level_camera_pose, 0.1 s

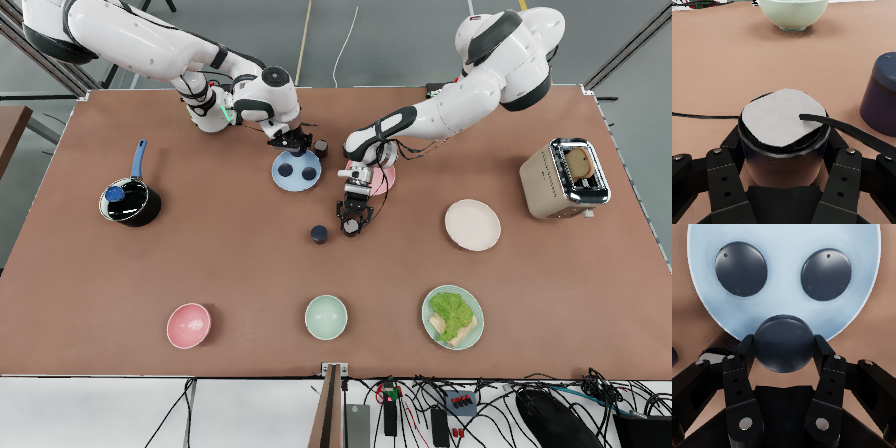R -164 857 615, 0 100 8, -99 -1 13, 59. L 41 918 304, -20 39 -90, -98 0 21, 60. Camera 940, -1 94 33, 100 1 0
R459714404500600508401499513059 L510730326480539410402500521060

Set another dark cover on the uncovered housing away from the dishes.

R459713401502600506401501513045 L508729326482537409402500519045
